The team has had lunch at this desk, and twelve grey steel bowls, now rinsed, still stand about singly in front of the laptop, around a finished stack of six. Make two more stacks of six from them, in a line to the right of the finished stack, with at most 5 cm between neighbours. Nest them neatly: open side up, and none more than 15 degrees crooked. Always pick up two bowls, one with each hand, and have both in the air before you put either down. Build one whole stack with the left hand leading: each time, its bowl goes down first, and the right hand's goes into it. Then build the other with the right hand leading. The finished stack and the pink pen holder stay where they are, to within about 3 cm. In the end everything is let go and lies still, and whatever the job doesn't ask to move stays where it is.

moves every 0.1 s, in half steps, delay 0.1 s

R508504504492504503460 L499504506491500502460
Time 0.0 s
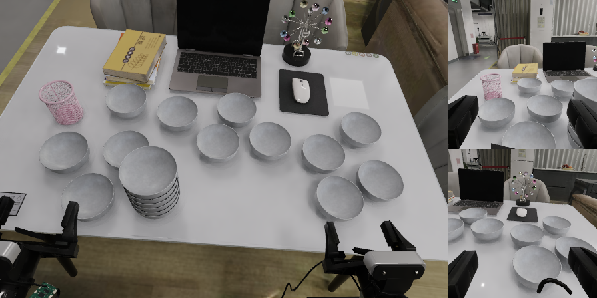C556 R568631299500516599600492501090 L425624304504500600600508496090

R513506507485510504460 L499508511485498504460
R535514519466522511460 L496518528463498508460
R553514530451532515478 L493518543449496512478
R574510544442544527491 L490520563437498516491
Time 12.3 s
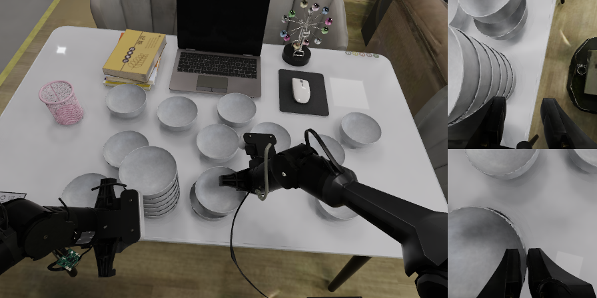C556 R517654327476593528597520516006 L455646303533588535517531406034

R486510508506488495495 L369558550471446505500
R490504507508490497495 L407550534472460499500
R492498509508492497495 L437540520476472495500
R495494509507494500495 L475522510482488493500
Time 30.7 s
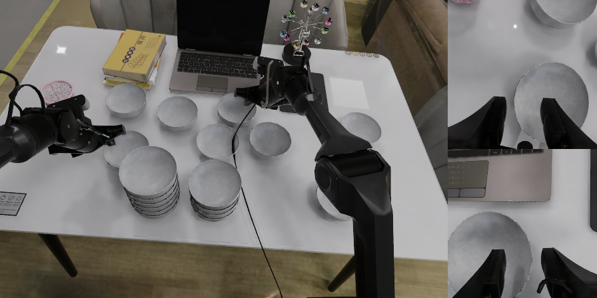C556 R530658396483587547598517503034 L432654353505589545595482526034

R506456505507500500500
R508458504506500501500
R508462504506500501500
R505468504
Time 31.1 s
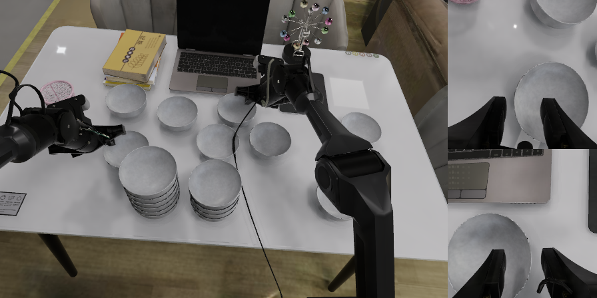C556 R531656396483587547598517504034 L432654353505589545595482526034

R501476502
R498488501
hold
hold
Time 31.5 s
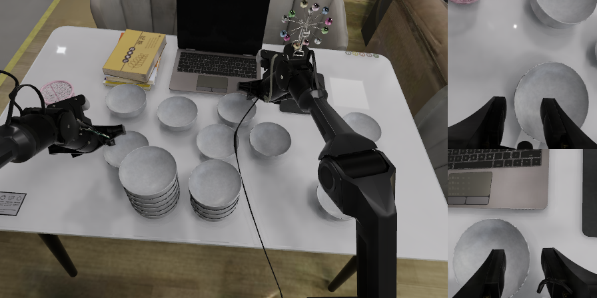C556 R531652397483585549598517504034 L432654353505589545595482526034

hold
R498510501 L498510501
R500520503 L498520501
R498544504500498500500 L495542504500498500500
R498568504 L495560504
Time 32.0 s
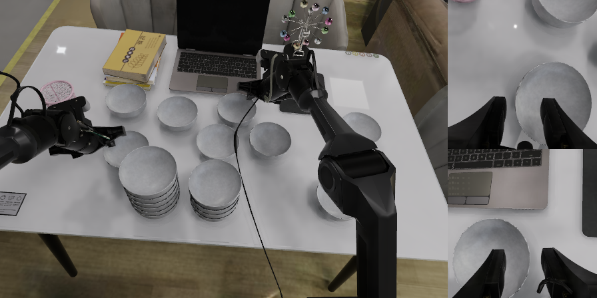C556 R531653397483585549598517504034 L432656353504589545595482526034

R498574504 L495554504
R498568501 L497542502
R498544501 L500520503
R498524501 L502506503
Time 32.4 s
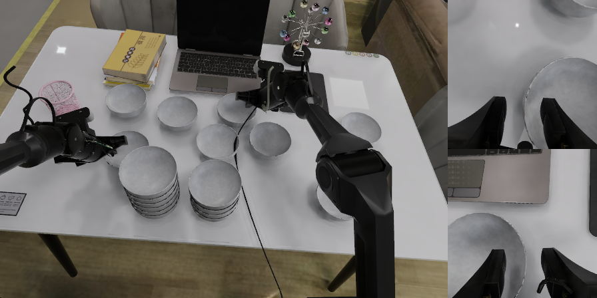C556 R532662397484586549599516506034 L431665353504589544595483526034

R497516502
R497516500
R497514500
R497516500
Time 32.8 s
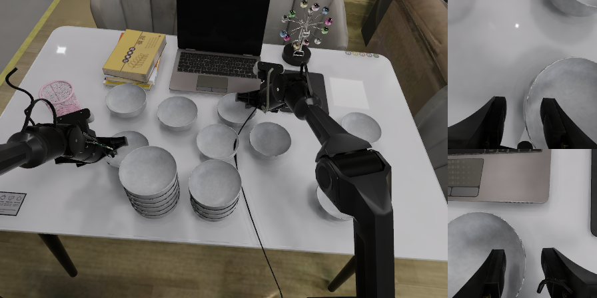C556 R532662397484585550599516506034 L431665353504589545595483526034

R497514500
R499512498
R500506500
hold
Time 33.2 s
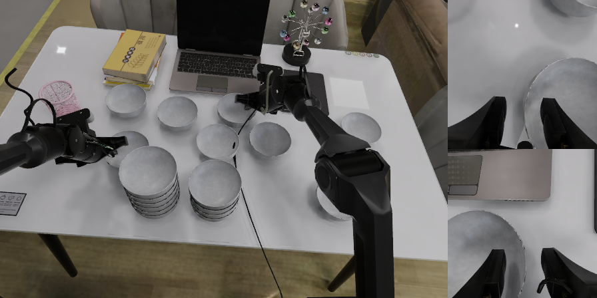C556 R531663397483585549598517505034 L431665353504589545595483526034

hold
hold
hold
R500498500500498500466 L500500500500498500467
R500498500500498500466 L500500500500498500467
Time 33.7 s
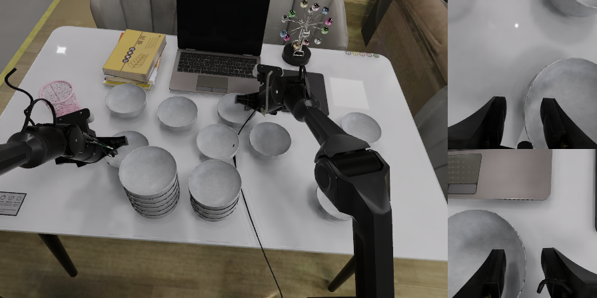C556 R531664397483585549598517505027 L431665353504589545595482527026

R500498500500498500481 L498500501500500500482
L497500500501500502494
L498500501501500502494
L500500500501500502494
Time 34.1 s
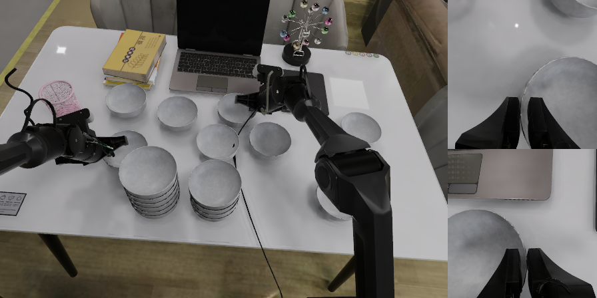C556 R531664397482585549598517506006 L431665353504589545595482527007

R503484498500506503496 L510486503502502499494
R505472494500510507496 L521470504501502494494
R505442481501518514496 L550438512503508490494
R507412470502522519496 L576406520507512487494
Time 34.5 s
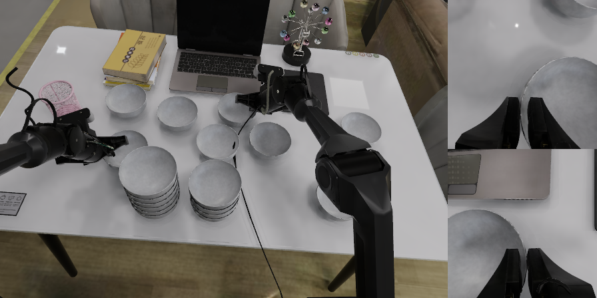C556 R532663396483586549598518503006 L432664354505589545595482527007

R503414468502518516496 L576410520507516490494
R498428471501512512496 L564428514505516491494
R499462478499506506496 L539458505502510496494
R499486486 L521476501500506497494
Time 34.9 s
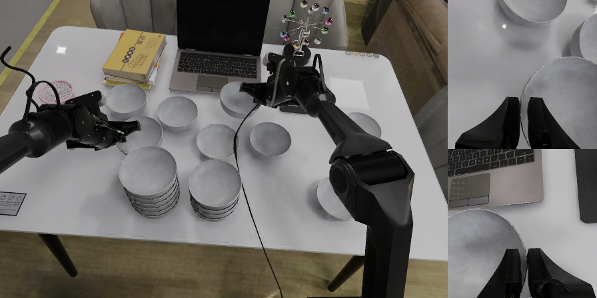C556 R532650393481583552597525496006 L442653357512588546595477519007

R498498491 L513482500
R497498492 L507482502
R496496495 L508482504
R496494495 L508482504
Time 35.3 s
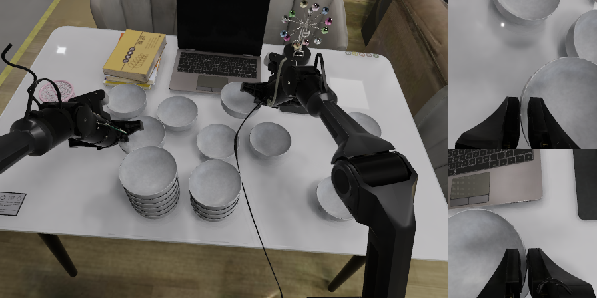C556 R532650392481584551597525495006 L444652357513588546596477518007

R498494497 L507486502
R496496498 L506490501
R496498498 L503494500
hold
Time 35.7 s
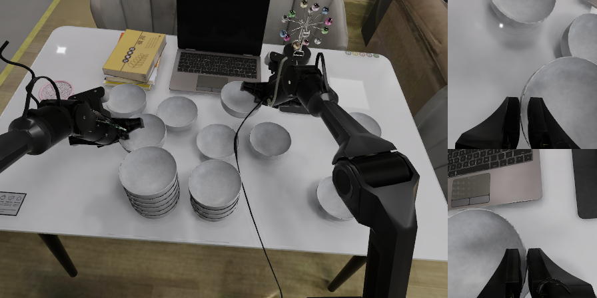C556 R532649391481584551596526494006 L444650357514588546595476518007

hold
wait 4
R500492493 L512492503502504499494
R499482486 L525484503502508499494
R493466468500496500496 L563460507502520499494
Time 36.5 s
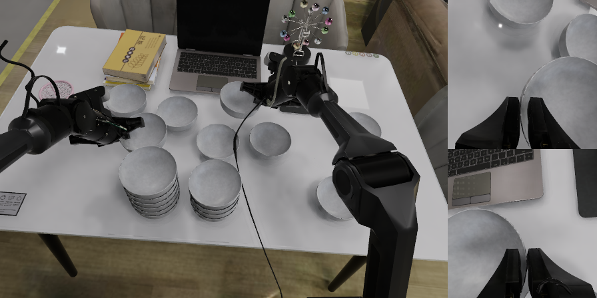C556 R532649390481584551596526494006 L445650357514587547595475517007

R488456451499494498496 L593442509502532499494
R487462454499494498496 L623428496504546499494
R489472463500494497496 L641428483503556500494
R494490479 L643440456501568502494
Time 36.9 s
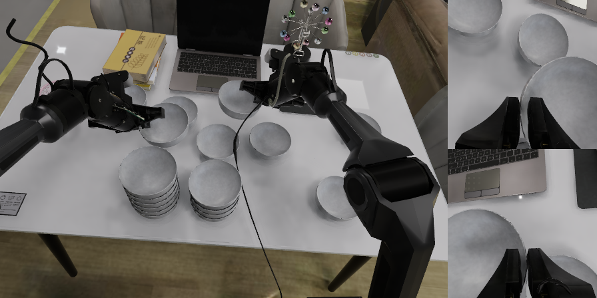C556 R530641384479584551596526496006 L461638359524585546597474497007

R500502493 L640448436500574503494
R503508500 L621472417498578504494
R504510502 L606490408498580504494
R502510503 L578516417498572507494
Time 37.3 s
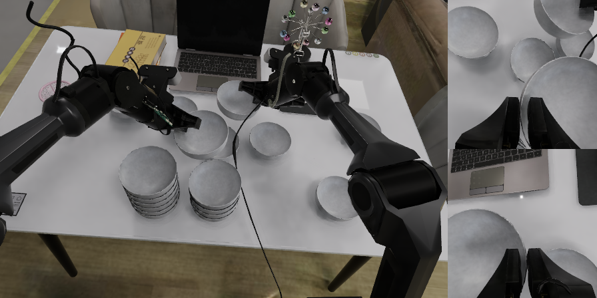C556 R529640382479584551597526497006 L483629349540585533587476457007

R502508503 L559530432498564507494
R502508503 L539540452499552508494
R502506503 L524550466497542510494
R502506503 L516550475496532508494
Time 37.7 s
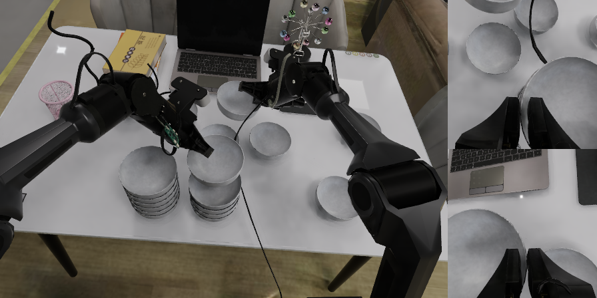C556 R529640382479584551597526497006 L492631340546587520567481428007

R502506503 L510548477495524506494
R501506502 L509544478494518505494
R501504502 L507538480494514505494
L506532485492508503494
